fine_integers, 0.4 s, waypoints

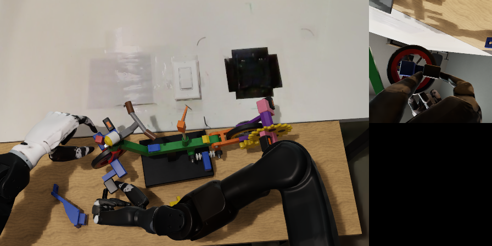R 384 148 116, 86 33 -38, -44 86 -27, 21, tips 15 89 168, 14 129 188, 6 91 124, -8 97 116, -31 110 118. L 478 175 174, -6 -66 -75, 95 -27 16, 30, tips -12 95 163, -12 148 170, -3 110 116, 11 112 111, 35 114 109. Camera 139 15 1118, 35 -4 -94, -12 -99 0
38431,14818,11561,-6315,18593,443,2145,1466,8937,16848,1355,12870,18832,619,9141,12391,-849,9691,11633,-3051,11033,11831,47812,17531,17398,20570,14594,-6194,3014,-1194,9522,16317,-1224,14835,16989,-329,11042,11571,1091,11213,11106,3452,11363,10928

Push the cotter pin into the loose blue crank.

38424,14802,11543,-6315,18595,440,0,1477,8873,16876,1353,12821,18821,619,9142,12389,-849,9691,11632,-3051,11033,11831,48307,20859,20750,20530,14593,-5973,3741,-1185,9579,16304,-1221,14761,16976,-329,11042,11570,1091,11213,11106,3451,11363,10928
